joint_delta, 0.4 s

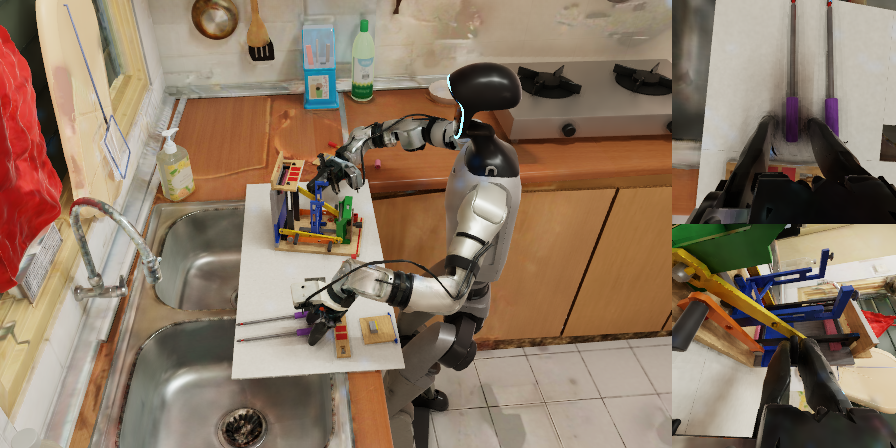R joints -63 -46 72 60 -23 -67 -23, 384 -70 91, 45 89 -8, 20 -1 98, 8. L joints -24 55 6 12 -104 74 51, 313 301 21, 48 8 -87, 32 -94 8, 34. Camera 143 1033 919, 12 -76 -64, -99 -16 0

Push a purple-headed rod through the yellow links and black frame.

R500500500500500500500492 L495499493503509505493466
